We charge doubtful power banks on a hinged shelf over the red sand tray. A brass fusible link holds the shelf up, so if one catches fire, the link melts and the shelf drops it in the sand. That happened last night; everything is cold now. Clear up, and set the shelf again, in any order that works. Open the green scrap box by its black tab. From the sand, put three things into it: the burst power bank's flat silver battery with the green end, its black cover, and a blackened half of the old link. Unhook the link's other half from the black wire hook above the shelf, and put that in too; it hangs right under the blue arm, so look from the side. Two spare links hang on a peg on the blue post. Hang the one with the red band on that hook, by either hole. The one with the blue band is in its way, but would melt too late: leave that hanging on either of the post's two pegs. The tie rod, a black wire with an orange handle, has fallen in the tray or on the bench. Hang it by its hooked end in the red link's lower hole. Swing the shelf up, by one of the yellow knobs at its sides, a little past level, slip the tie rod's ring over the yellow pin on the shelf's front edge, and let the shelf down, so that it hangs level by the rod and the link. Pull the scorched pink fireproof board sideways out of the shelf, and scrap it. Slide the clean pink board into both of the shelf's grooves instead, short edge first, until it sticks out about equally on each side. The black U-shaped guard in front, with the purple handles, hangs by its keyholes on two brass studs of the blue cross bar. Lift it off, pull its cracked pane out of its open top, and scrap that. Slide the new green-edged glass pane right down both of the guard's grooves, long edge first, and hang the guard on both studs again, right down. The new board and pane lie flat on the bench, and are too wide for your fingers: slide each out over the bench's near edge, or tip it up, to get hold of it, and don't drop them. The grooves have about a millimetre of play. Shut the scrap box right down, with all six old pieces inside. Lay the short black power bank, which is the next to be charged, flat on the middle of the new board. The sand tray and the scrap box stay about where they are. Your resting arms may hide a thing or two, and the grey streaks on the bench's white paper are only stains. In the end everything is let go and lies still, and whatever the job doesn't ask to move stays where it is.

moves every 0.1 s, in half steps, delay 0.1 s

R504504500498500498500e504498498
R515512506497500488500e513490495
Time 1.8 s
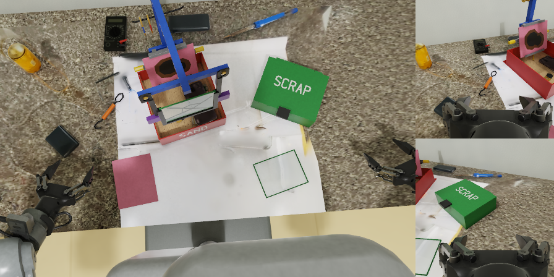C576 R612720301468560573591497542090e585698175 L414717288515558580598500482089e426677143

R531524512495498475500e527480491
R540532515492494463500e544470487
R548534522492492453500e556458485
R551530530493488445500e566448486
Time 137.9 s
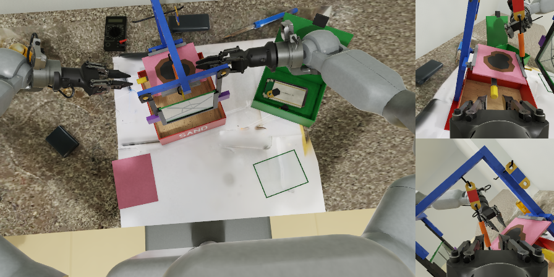C576 R492700349401506491498569573027e609651287 L446716346586547517532474409029e377627262

R537530509465522504500
R533528508467522504500
R530530506467522504500
R524528501465522506500
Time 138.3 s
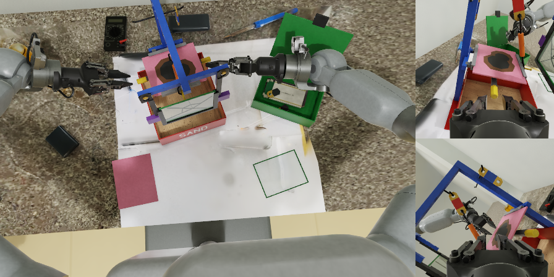C576 R499706351400502507506586551022e615654281 L446716346586548516532474409029e377627262

R520526500465522506500
R512524497465520508500
R506522497467518508500
R501522494469516508500
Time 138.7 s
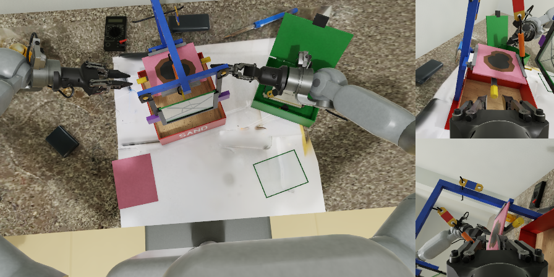C576 R501710352402501521507596528022e619655276 L446716346586548516532474409029e377627262

R499518494473514507500
R499516494477512505500
R499512494479510506500
R498512496479510506500
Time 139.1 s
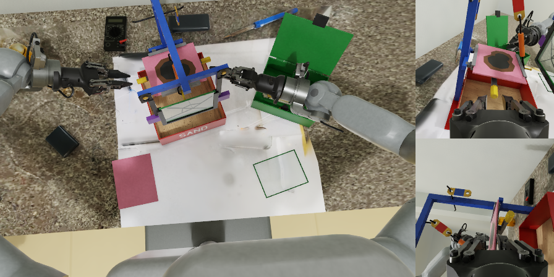C576 R500712352404500529504599513022e620657274 L446716346586548516532474409029e377627262

R498514496479510506500
R499512494483508504500
R502508496492504501500
R504504498
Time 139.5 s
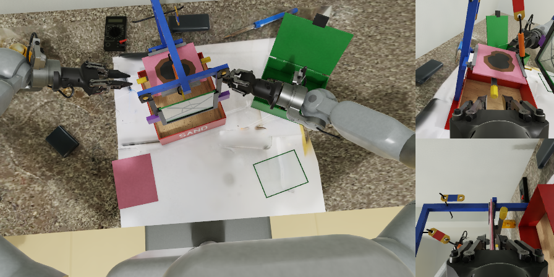C576 R499714351406501534501600501022e621657272 L446716346586548516532474409029e377627262

R504504500
R504504500
R504504500
R504504500
R504504500
R504504500
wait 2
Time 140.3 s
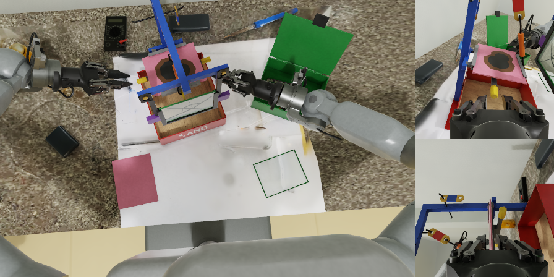C576 R500714351406501534501600501022e621658272 L446716346586548516532474409029e377627262

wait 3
R481500508500502500495
R462500516500502500495
R448496512500498502494
R452496512
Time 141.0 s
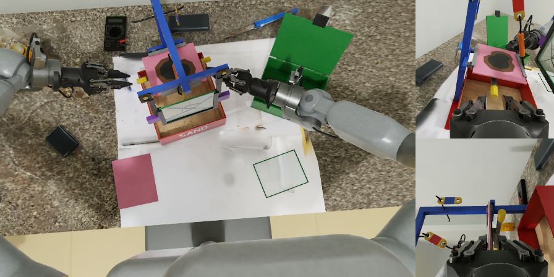C576 R496715353407502536502600500017e620658273 L446716346586548516532474409029e377627262

R469496510
R479494506
R490496503
R494496503
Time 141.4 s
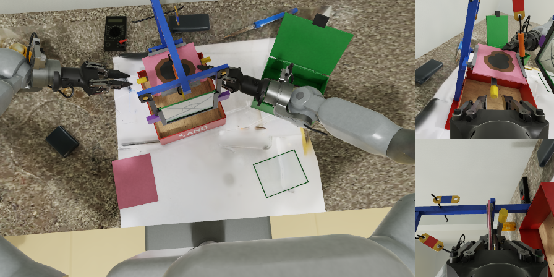C576 R491715355406501535501600500015e617660276 L446716346586548516532474409029e377627262

R496496502502500500485
R496494502502500502485
R494494499502500502492
R496500498
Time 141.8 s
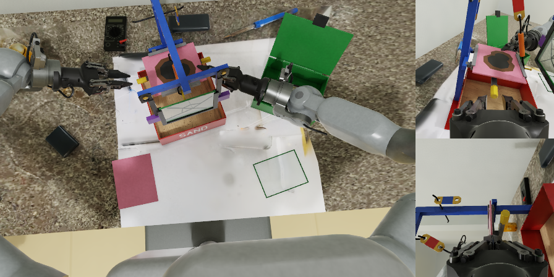C576 R491714355407500536501600501003e617660276 L446716346586548516532474409029e377627262

R496500498
R496500498
R504500500
R512500503
R533500510
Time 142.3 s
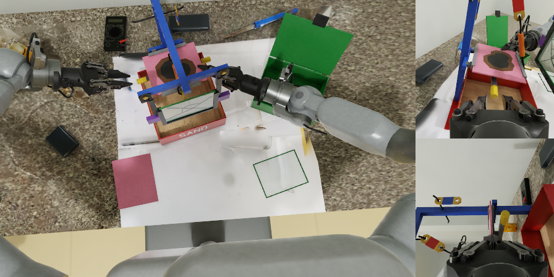C576 R492714355407500536500600501003e617660276 L446716346586548516532474409029e377627262

R552500518
R568500524
R571500527
R573500529
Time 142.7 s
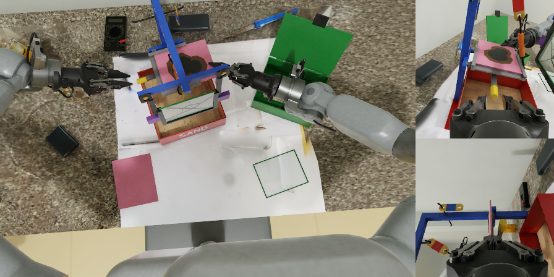C576 R502714359406500535500600500003e619659275 L446716346586548516532474409029e377627262

R573500529
R546498520
R540498517
R539498515
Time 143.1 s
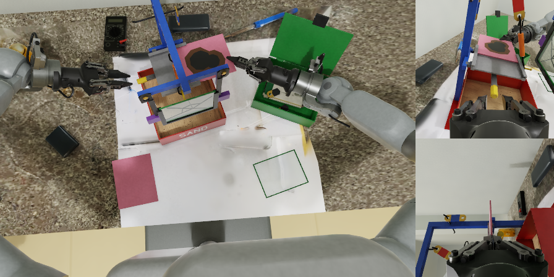C576 R512714362406500535500600500003e620657273 L446716346586548516532474409029e377627262

R544498519
R525498511
R521498509e497482512
R521498509e496480514
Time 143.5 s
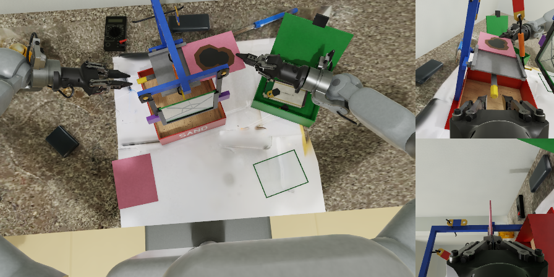C576 R519715364407500536500600500003e621656273 L446716346586548516532474409029e377627262

R519498510
R511498507
R509498505
R508496503
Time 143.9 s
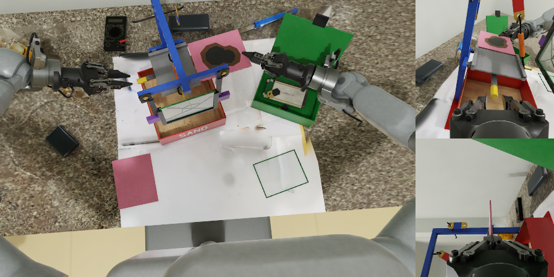C576 R523715366407500536501600501003e620654275 L446716346586548516532474409029e377627262

R506494503
R507496505e494486513
R507494505e494484515
R503496504
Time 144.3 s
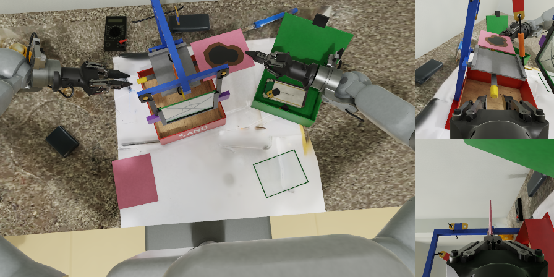C576 R525715366407500536501600500003e620654275 L446716346586548516532474409029e377627262

R498492504
R496494502
R496494500
R496494500
R496494500
R496494502
R496494502
R496496500
R496496500
R498496500
R498496500
R498496500
R498496500
R498496500
hold
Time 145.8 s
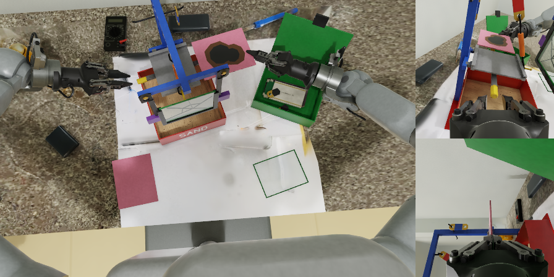C576 R525714367407500536501600501003e620652276 L446716346586548516532474409029e377627262

hold
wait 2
R532480500505512495498
R567460498511524491498
R592462493511532489498
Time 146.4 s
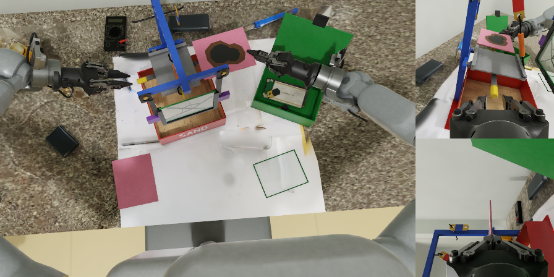C576 R527712367408501540503600503003e623650273 L446716346586548516532474409029e377627262

R590478487508532487498
R554490484503520492498
R549506478499518490498
R552526470496522485498
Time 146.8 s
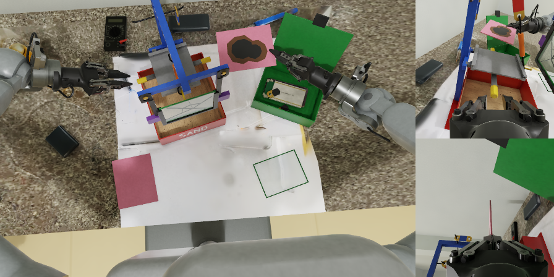C576 R541709364418506557513599507003e633643258 L446716346586548516532474409029e377627262

R548522472495518487498
R548526470495520487498
R552534466496524483498
R545532465493518487498
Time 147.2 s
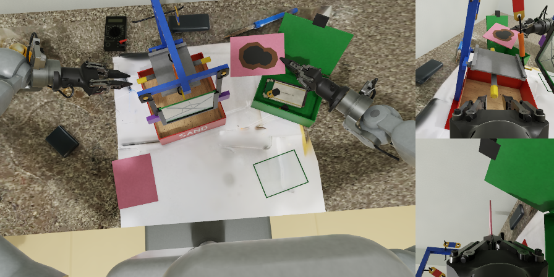C576 R549713360427514567522597503003e637639250 L446716346586548516532474409029e377627262

R546530465493518487498
R554534466494524483498
R545532465493520487498
R543532463493518489498
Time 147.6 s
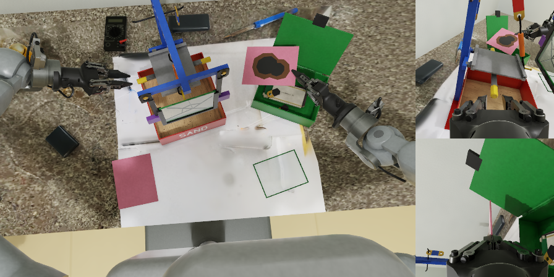C576 R558719354439524576532595496003e640636241 L446716346586548516532474409029e377627262

R553534464494522485498
R544532467493518487498
R536534470495516489498
R535542474497516488498
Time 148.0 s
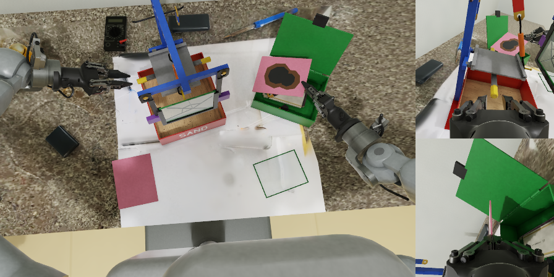C576 R566724348451530582539592489003e641634236 L446716346586548516532474409029e377627262

R525556475495510491498
R512558485494504497498
R503552494
R500550496
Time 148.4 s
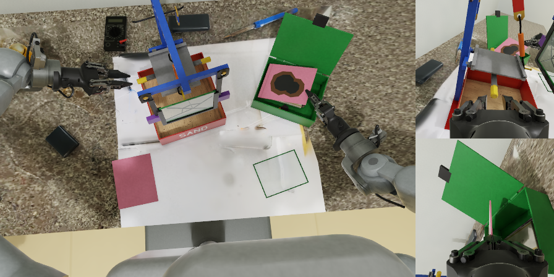C576 R571734345458534584542590485003e641636238 L446716346586548516532474409029e377627262

R500538496
R500526498
R502512498
R502506498
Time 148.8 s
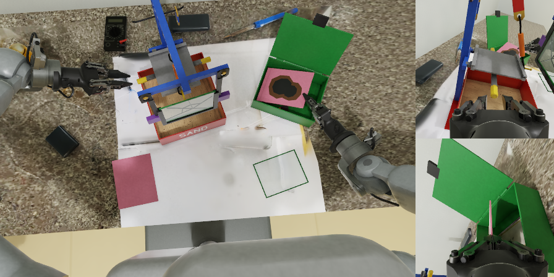C576 R570738345458534584542590485003e640638242 L446716346586548516532474409029e377627262

R502504498500502498514
R502504498500502498512
R500506496500500500510
R502506496
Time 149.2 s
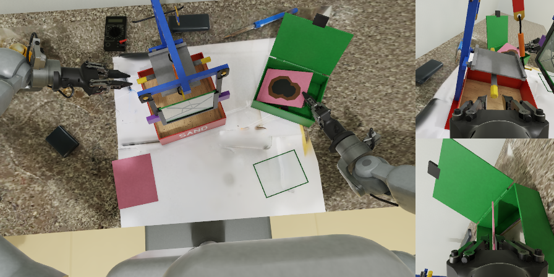C576 R570738345458534584542590485013e640638242 L446716346586548516532474409029e377627262

R504506497
R502506498
R502506498
R509504495493500487500
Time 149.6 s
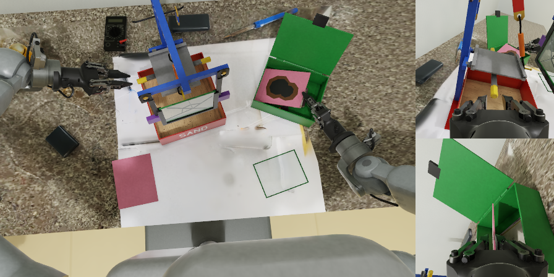C576 R570738345458533584542590486014e640637241 L446716346586548516532474409029e377627262

R515500494489500476500
R520484498491502473506
R522480501493502473506
R519472494495502477506
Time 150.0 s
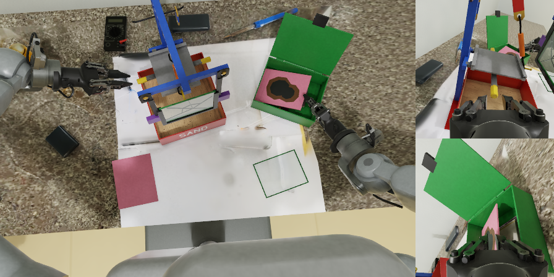C576 R572739343464546581556580479017e641635237 L446716346586548516532474409029e377627262

R517464492496502481500
R516450484497502492500
R517438478
R520458486
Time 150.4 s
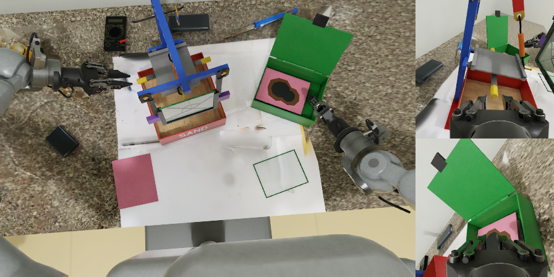C576 R574732340468552579563574477021e642631229 L446716346586548516532474409029e377627262

R515482496
R508500499
R504500500
R506500501
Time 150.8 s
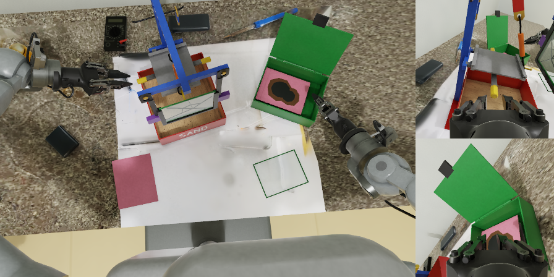C576 R575728339469552580563574477021e643629224 L446716346586548516532474409029e377627262

R506500501
R506502501
R506502501
R506502501
R506502501
R506502501
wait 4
L505518474499496510510
L508536451498492520510
L513536439496492520507
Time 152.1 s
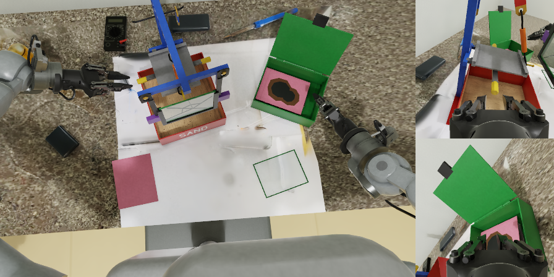C576 R576728339469552580563574477021e643629224 L445719344583553519536476410034e375625260

L518534438494494519511
L518536436495494522510
L515534439496494518507e477502455
L518536438496492518511e477510455
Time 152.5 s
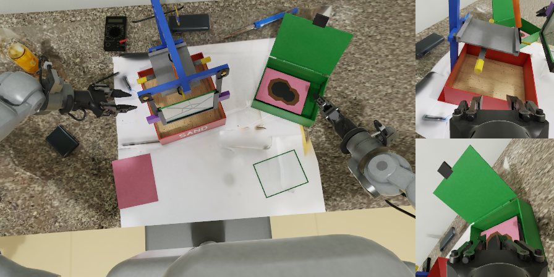C576 R576728339469552580563574477021e643629224 L447728331571567522545480413047e371622251

L515538439496490520510
L522534438496494518507
L517534440496494520511
L514538437495492522510
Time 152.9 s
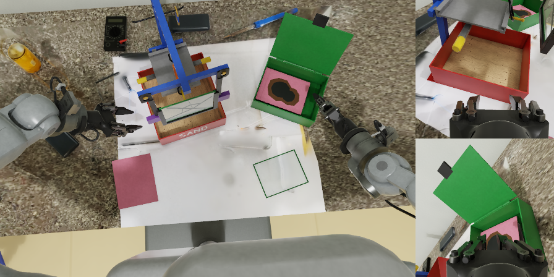C576 R576728339469552580563574477021e643629224 L448735322560576525553485417057e368623245

L515536439496494520507e492514483
L518536438496494520511e493518487
L517536440496492518510
L519534440494494515507
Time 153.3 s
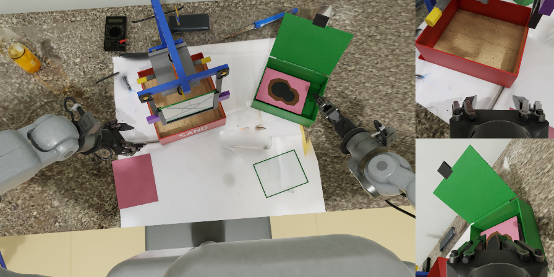C576 R576728339469552580563574477021e643629224 L450743311545585526561492421069e367625243

L511522461497496510500
L510518467497498510510
L506518470497496510509
L510518469497498508507
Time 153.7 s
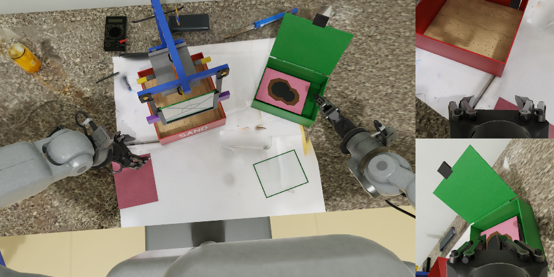C576 R576728339469552580563574477021e643629224 L451748304537589526564496423078e368626245

L507516475499498508500e509492523
L507512479497498506500e513488528
L506508483498500504500
L501506488500498504500
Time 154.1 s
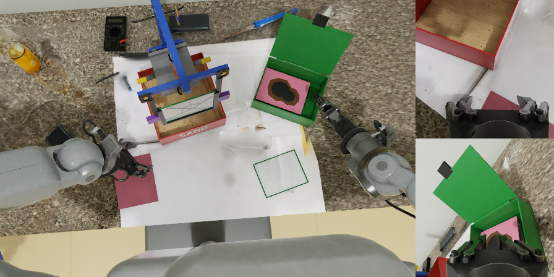C576 R576728339469552580563574477021e643629224 L452751299531591525566498425082e369625249

L503506488500498504500
L504508486500500504500e511490522
L503508488500500504500e513486526
L501506490
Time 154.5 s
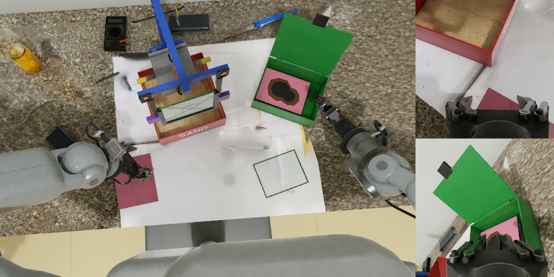C576 R576728339469552580563574477021e643629224 L452753297529592526567500425082e370625251

L503502494
hold
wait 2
L502512498
L502520498
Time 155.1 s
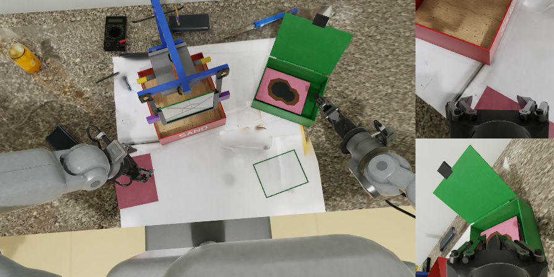C576 R576728339469552580563574477021e643629224 L453754296528592526567500425082e371624253

L498524498
L498518502
L498514502e510498519
L498512502e510496519
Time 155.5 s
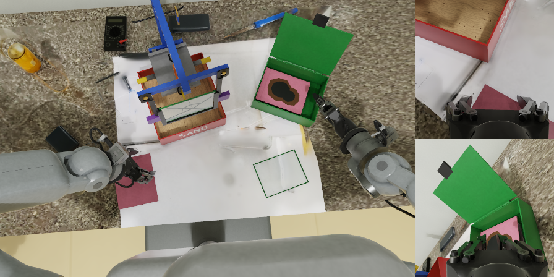C576 R576728339469552580563574477021e643629224 L453757296529592525567500425082e373626255

L496510502
L496508502
L498508500
L498508500
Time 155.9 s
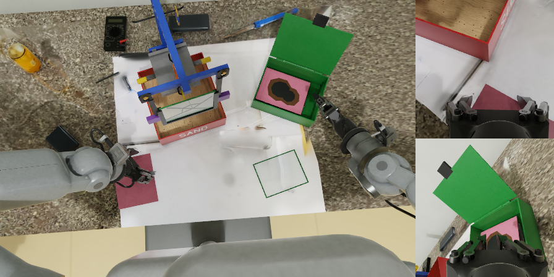C576 R576728339469552580563574477021e643629224 L453759296528592525567500425082e374625257

L498510500
L498508500
L496506498
L494506497
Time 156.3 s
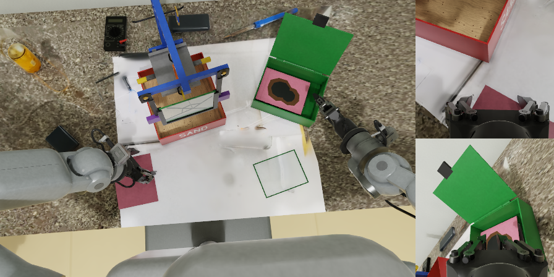C576 R576728339469552580563574477021e643629224 L453759296529592526567500425084e374626258

L494506497
L494506497
L494506497
L494506497
L494506497
L494506497
L494506497
L494506497
L494506497
L494506497
L495504491
L493502487
L491502473498506502500
L489502460498510502500
L490502452498512502500
L490502448498514502500
